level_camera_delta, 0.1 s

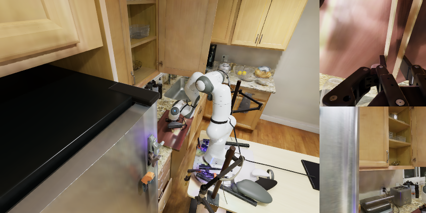R 121 1016 1199, 0 82 58, -100 4 -6, 24. Camera 1083, 0 57 82, 100 0 0

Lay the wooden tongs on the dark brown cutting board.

R498519493496502505476
